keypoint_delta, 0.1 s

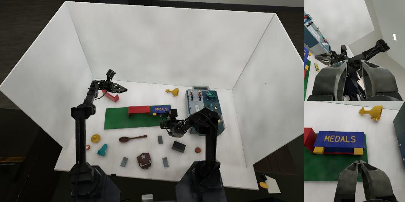R 125 989 556, -6 58 81, 100 0 8, 0. L -161 808 651, 93 -17 -32, -30 -86 -40, 20. Camera 1059, 0 82 57, 100 -1 0

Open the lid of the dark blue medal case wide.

R501502502500498501500498501 L500500500499496498501504502
